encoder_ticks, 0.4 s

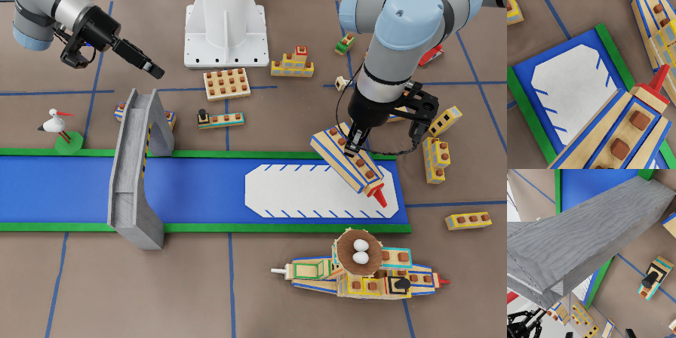R joints 15 -94 115 -11 80 141, 322 -159 203, 41 77 -49, -68 -10 -73, 51. L joints -48 -121 -108 -79 -116 -113, 531 253 191, 12 3 -99, 85 -53 8, 17. Camera 845 -9 791, -42 7 -91, 8 100 5
2223,983,3359,1928,2958,3650,51,1503,670,824,1147,733,763,17

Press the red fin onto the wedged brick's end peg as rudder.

2223,983,3359,1928,2958,3650,51,1495,690,1020,982,659,478,0
